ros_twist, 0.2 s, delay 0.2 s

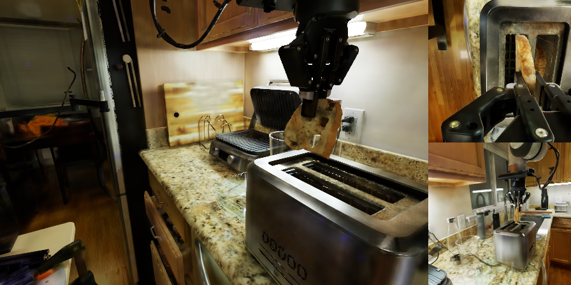R 527 -130 302, 2 3 -100, 100 0 2, 15. Camera 249 -345 351, 44 84 -30, 88 -47 -2

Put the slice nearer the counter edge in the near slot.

twist: {linear: {x: 0.000, y: -0.030, z: -0.007}, angular: {x: 0.00, y: 0.01, z: -0.01}}
gripper: {position: 0.015}
